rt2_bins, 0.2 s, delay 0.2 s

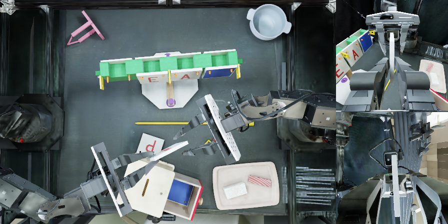R -49 -33 309, -40 81 -44, -90 -43 3, 32. L -76 32 342, 39 -86 -32, -91 -42 2, 7. Camera 4 -9 862, 4 1 -100, 0 -100 -1

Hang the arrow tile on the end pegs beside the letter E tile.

0 128 128 129 128 128 128 122 128 128 128 128 128 128 255
